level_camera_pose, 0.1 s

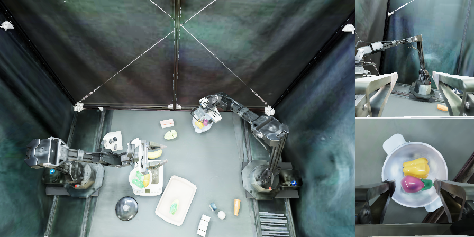R 185 1136 547, -24 97 -10, -55 -5 83, 59. L -32 936 277, 96 -25 9, 6 -14 -99, 60. Camera 1217, 2 90 43, 100 -3 0
R546784387476597490445495583059 L492734319596475509506486401060

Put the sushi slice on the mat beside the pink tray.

R546786387476596490445495583060
